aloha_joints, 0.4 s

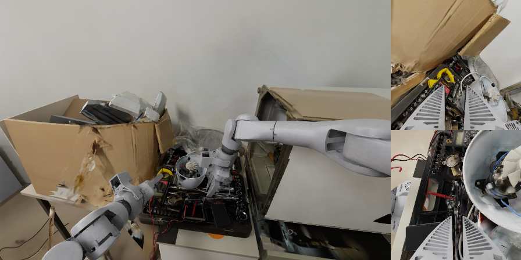R joints 29 -31 -95 -83 26 -42 58, 550 -34 49, -2 26 -97, 100 5 0, 20. L joints 77 17 -5 -136 -73 30 34, 545 199 130, 89 -16 -43, 18 -75 64, 44. Base. Camera 45 31 644, 88 0 -47, 0 -100 1
[1.343, 0.296, -0.091, -2.370, -1.267, 0.525, 0.585, 0.37, 0.514, -0.543, -1.664, -1.451, 0.446, -0.740, 1.010, 0.17, 0.000, 0.000, 0.000]

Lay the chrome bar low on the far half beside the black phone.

[1.343, 0.296, -0.091, -2.370, -1.267, 0.525, 0.585, 0.37, 0.476, -0.505, -1.667, -1.395, 0.438, -0.714, 0.987, 0.16, 0.000, 0.000, 0.000]
